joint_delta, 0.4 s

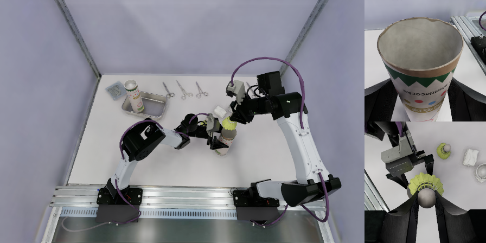R joints 13 75 93 -72 -31 -39, 255 -174 304, 36 62 -70, 88 -47 3, 21. L joints -51 124 63 61 48 0, 239 -180 131, -15 -99 1, -99 15 -1, 64. Camera -171 16 963, 52 1 -86, 1 -100 -1

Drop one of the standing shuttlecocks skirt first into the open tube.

R511464443494496503499 L503496501480502496486
